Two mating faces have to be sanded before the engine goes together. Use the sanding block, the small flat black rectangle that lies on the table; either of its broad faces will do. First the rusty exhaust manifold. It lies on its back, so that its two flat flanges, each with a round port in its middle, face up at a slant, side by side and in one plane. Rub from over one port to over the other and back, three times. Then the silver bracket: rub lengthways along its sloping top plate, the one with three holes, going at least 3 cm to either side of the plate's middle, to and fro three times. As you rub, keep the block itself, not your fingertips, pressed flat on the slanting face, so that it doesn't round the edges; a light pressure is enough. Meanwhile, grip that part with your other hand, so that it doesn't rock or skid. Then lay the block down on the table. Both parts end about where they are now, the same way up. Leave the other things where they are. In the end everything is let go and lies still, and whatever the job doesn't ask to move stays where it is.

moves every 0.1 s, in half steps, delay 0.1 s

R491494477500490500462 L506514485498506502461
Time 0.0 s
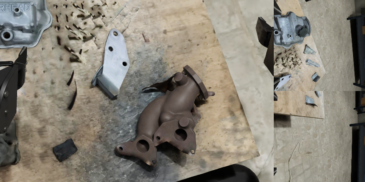C576 R597675334483558580598503520105e622640208 L464644304520558579597500476105e470636188

R482490455498480498462 L514528470498514502461
R475492436497474495469 L518542458495518503467
R469492431497470495488e570470463 L517548454494520503486
R471496435496472497500e565470469 L516544458494518501500e480462443
R471498435499472496500 L514544458494518503500e473458446
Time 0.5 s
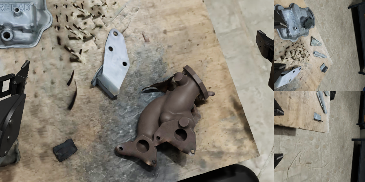C576 R592673321468560573592501540068e632635202 L469652296531560574592501461066e469631177

R463498432498472498500 L515546454493520505500
R464500436496474497500 L514544458494518503500
R464502438497474495500 L516546458494518501500
R461502436499470496500 L518548456495518503500
R460502438498472498500 L518546458495518503500e474462470
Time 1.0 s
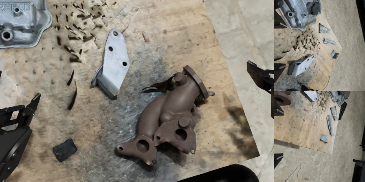C576 R582672306452561563580500561068e642629196 L473663286540563566585502447066e465622167

R460506440496474497500 L520546458494518501500e469462477
R456506437496472497500 L518548458494520503500
R458506442498472498500 L518546460494518503500
R458508442499472496500 L517548462494518503500
R454510439497470495500 L520550460494520503500
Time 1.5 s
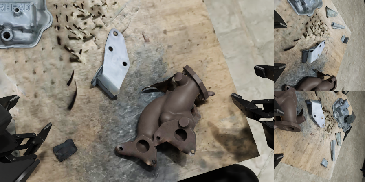C576 R573673292441564550564499577068e650624196 L478673276548567556575502433066e460615163

R455508443496472497500 L517548462496518501500
R455506447498472498500 L517550464496518501500
R453508445498472498500 L517552466494520503500
R455508447498474498500 L517548468494518503500
R472504468498484500500 L511530481496510501500
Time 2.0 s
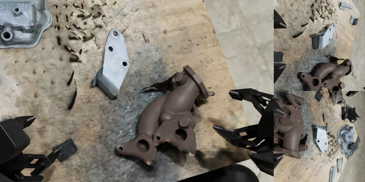C576 R563675280433566534546500589068e654621200 L482684269555570546564501423066e456613163

R477504477500486500500 L510526487498508502500
R479504477500486498500 L509524491500510502500
R480506473498486498500 L508526489498510502500
R483506479498490500500 L505522491498508502500
R486504484500492500500 L505516493
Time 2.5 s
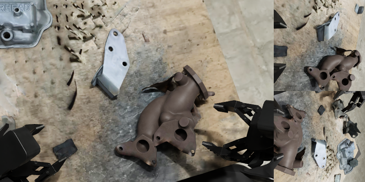C576 R557676273430567525534500594068e655621203 L485690265557572540557501418066e454613165

R490504486 L505514497
R491504489 L502512498
R491504491 L502512500
R491502491 L502510498
R489502490 L502510498500502500500
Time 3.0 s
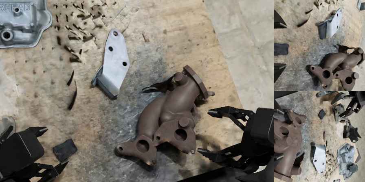C576 R555677271430567524532500595068e655621203 L485693265558572539556500417066e453614166

R491502491 L502510498
R493502493 L500508500
R497500495
hold
hold
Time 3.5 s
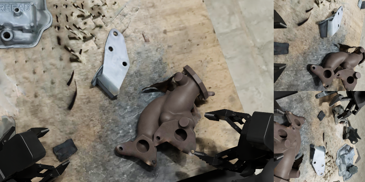C576 R554677269429567524532500595068e654622203 L486695265558572539555500417066e454614167

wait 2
L508516501
L516530502
L520538501
L518534501
L514530500498502500500
L508520499
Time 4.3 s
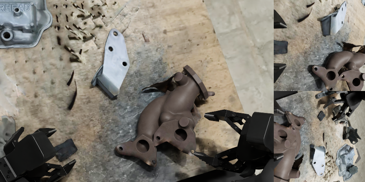C576 R554677269430567524532500595068e654622203 L489702265558572538555500416066e455618169

L506516501
L504516501
L504514501
L504512499
L504510501
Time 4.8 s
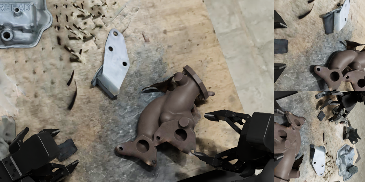C576 R554677269430567524532500595068e654622203 L490706265558572538554500416066e455619171

L502512500
L502512500
L502510498
L502504500
hold
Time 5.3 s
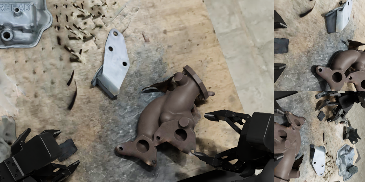C576 R554677269430567524532500595068e654622203 L490708265558572538554500416066e456620172

hold
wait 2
L500500500500500500460
L500500500500500500460
L500500500500500500460
L500500500500500500462
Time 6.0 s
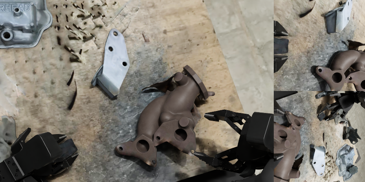C576 R554677269430567524532500595068e654622203 L491708265558572538554500416035e456620172

L500500500500500500468
L500500500500500500468
L500500500500500500468
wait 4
L500494500
L502488500
L508480501500516500490
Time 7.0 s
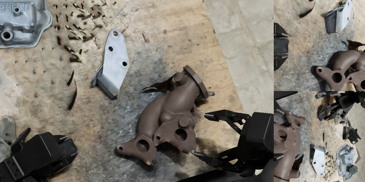C576 R554677269430567524532500595068e654622203 L491707265558572538554500416032e454620173

L512476500500532498490
L513476508502536500490
L517482506500534500490
L523488505500536500490
L523492507500536500490
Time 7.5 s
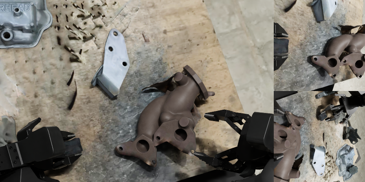C576 R554677269430567524532500595068e654622203 L495702266567572519527500404032e448620181

L525498508500536500490
L525502508502536500490
L523508505500536500490
L522510505500534500490
L511508506500520500490
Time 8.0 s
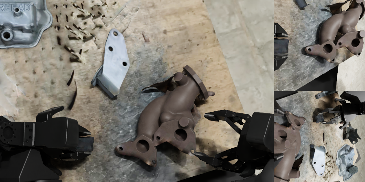C576 R554677269430567524532500595068e654622203 L501703267570572497496500400032e444624193

L508510503500518500490
L508514499500522502490
L508512503500520502490
L504508501500512500490
L502508500500512500490
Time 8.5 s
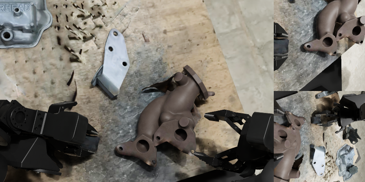C576 R554677269430567524532500595068e654622203 L503705268568572488482500402032e445626201

L502510498500514500490
L504510503500514500490
L502510500498510500490
L502510500
L500506498
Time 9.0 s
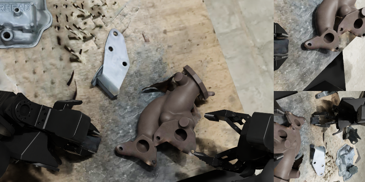C576 R554677269430567524532500595068e654622203 L503707268567572481472500404032e446628206

hold
hold
hold
L500500500500500500523
L500500500500500500523
L500500500500500500520
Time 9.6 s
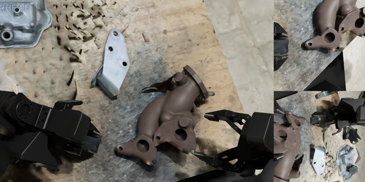C576 R554677269430567524532500595068e654622203 L503708268567572480472500404047e446628207

L500500500500500500507
hold
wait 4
L497480504
L493462509
L493444523504500501500
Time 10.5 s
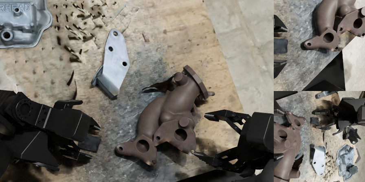C576 R554677269430567524532500595068e654622203 L503704268567572480472499404053e445627207

L497438536
L499442534504502499500
R482500499 L504446543506502499500
R464498497 L507448549
R458496494500498500500 L511452550506500499500
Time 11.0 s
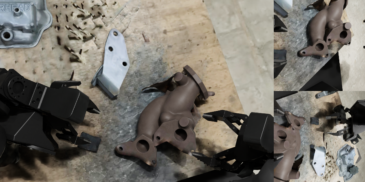C576 R551677269430567524532500595068e652624204 L503691277566572481471502404053e443626210

R446496494 L519458553
R432500495 L524460556504502501500
R430500494500496502500 L527462554
R432508495 L533468551506502499500
R430514498 L541474552
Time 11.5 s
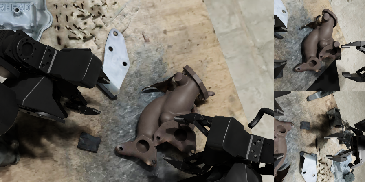C576 R536678268430567523531500595068e641632207 L509682290566573484470506405053e446628219

R432514495 L538478548
R436520497 L545484543504500501500e518504545
R436528499500498498500 L555492540e522506543
R440528498 L556494532504502501500
R441532500 L559500522
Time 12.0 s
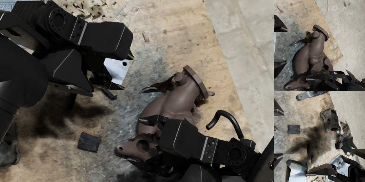C576 R520683267430568522530500595068e629638212 L521678301566573486470509405053e452631228

R443538502500496500500 L563508515504502501500
R447540501 L565510509
R469524502 L536506505
R478520501 L528506502
R477522505 L528510500502498500500
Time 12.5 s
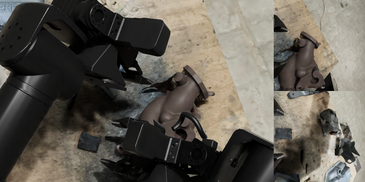C576 R510690267429568521528500596068e620641215 L532680303566574487469510405053e459633233

R477524503 L535510495
R481520503e489502521 L525508495
R488514502e495500523 L519504497502502500500
R490510503 L514504498
R494510503 L512504498
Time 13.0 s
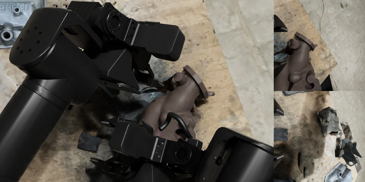C576 R506694267430568521529500596068e617641217 L538682302566574487469512406053e462635233

R492508501 L512504498
R492508503 L510504497
R492508501 L512504498
R494508503e499500518 L512504498
R496506501e503498521 L508504497
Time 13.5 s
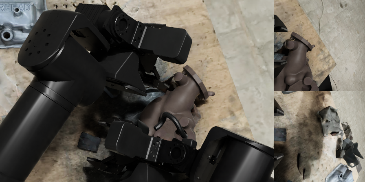C576 R504696267429568521529500596068e615641219 L541683301566574487469512406053e464635233

R499504504 L504502501
R502504502 L502502500
hold
hold
hold
R496516501 L508510499500498500486
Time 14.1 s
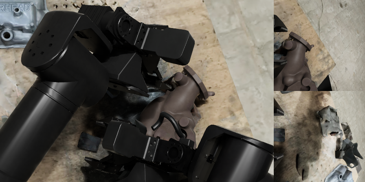C576 R503697268429568521528500596068e615641221 L542683301566574487469512406053e465635233

R490528503 L516520498500500500486
R488534502 L519526495498500500490
R487530504 L517524496
R490526503e491500521 L514518498
R494516503e497498522 L510512499
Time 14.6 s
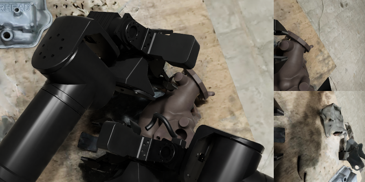C576 R501704268429568521529500596068e613642222 L546688301566574488469511405041e467636233

R495512503 L508510499
R499514504 L506508501
R498516500 L508508499
R496512499498498500500 L506508499
R496508499e500498516 L506506499
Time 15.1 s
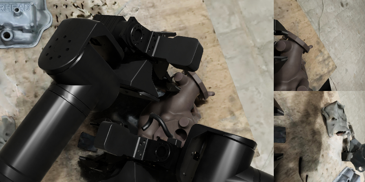C576 R500707268430568520528500596068e612641224 L548691301566574488469512405041e468637234

R498506502 L504506499
R500508502 L506506499
R504510503 L504504501
R502506500
hold
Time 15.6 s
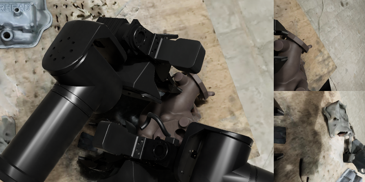C576 R500708269430568520528501596068e612641226 L549692300566574487469511405041e469637234

hold
hold
R500498500502500500460 L500500500500500500460
R500498500502500500460 L500500500500500500460
R500498500500500500460 L500500500500500500470
R502498500500500500463 L500500498500500500478
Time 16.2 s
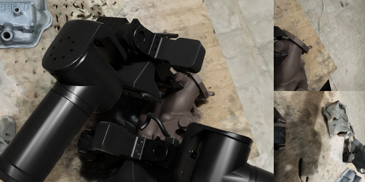C576 R500708269429568520528500596035e612641226 L549692301566574488470512405022e469637234

R502500500500500500469 L500500498500500500478
R502500500500500498469 L500500500500500500478
R506488499500502498469
R510474497503504496490
R521460495512514490490
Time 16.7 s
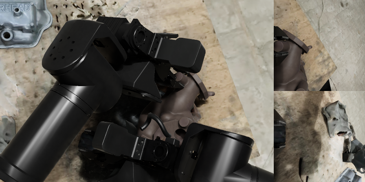C576 R500706268431569521529499596033e612641224 L549692301566574488470512405023e469637234

R531454494521522483490e514502472
R535452481523522483490e511502463
R538458475521520483490
R542466474521522483490
R544470474521524483490
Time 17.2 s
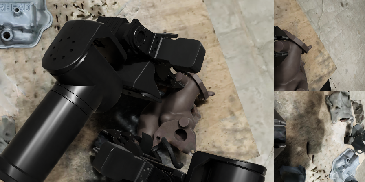C576 R510697268448572547544476586033e614642217 L549692301566574488470512405023e469637234

R542478474516522484490
R536486477514518486490
R531492484512514488490
R516496486505506495490
R513500492505506497490
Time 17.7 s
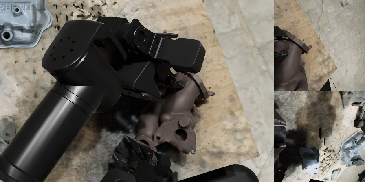C576 R520693264467569564553457573033e613641206 L549692301566574488470512405023e469637234

R517502496507508495490 Le491496507
R519506495505508493490e501500496 Le491496507
R515506496505506495490e500500500
R510502499505504497490
R508506501
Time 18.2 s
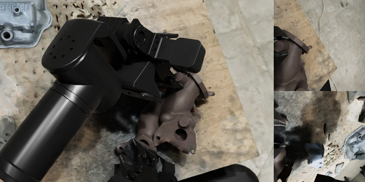C576 R523693264474567570555451568033e613641204 L549692301566574488470512405023e468636235

R508510499
R510510501
R510508503
R506506503
R504504501
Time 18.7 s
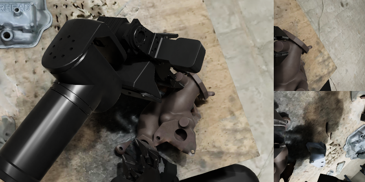C576 R524695264474566570555451567032e614641204 L549692301566574488470512405023e468636235

R504502501
R504502501
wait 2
R506506503
R507512505
R509514505
R508512503
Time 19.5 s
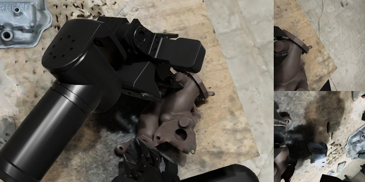C576 R525696264474566570555451567032e615641204 L549692301566574488470512405023e468636235

R505508505
R505508505
R505506505
R506506503
R504504503e506502513
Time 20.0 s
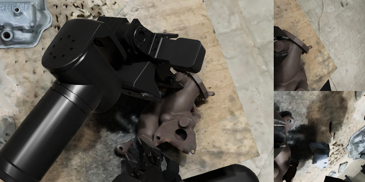C576 R526698265474567570555451567032e616641204 L549692301566574488470512405023e468636235

R504504503e506502515
R503506505
R504504503
R506504503
R506504503
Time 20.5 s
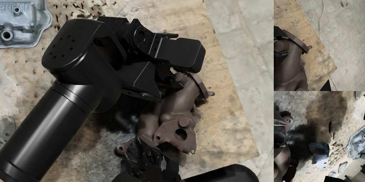C576 R526698265473566570556451567032e616641206 L549692301566574488470512405023e468636235

R506504501
R504504501
R504504503
R504504501
R504504501
R504504501
R504504501
R504504501
R504504501
R504504501
R502498500
R500494498
R500494498
R498496500
R498496500
R498496500
R498496500
R498496500
R498496500
hold
